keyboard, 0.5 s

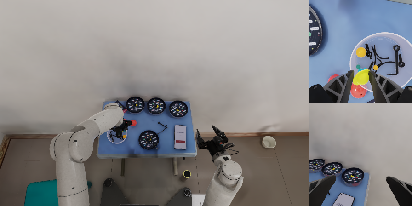R 280 952 388, -24 27 93, 97 -1 26, 82. L -169 1125 457, 5 100 8, -98 6 -18, 23. Camera 1197, 2 87 50, 100 -2 0

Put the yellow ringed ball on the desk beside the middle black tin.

L> f1 s1 x9
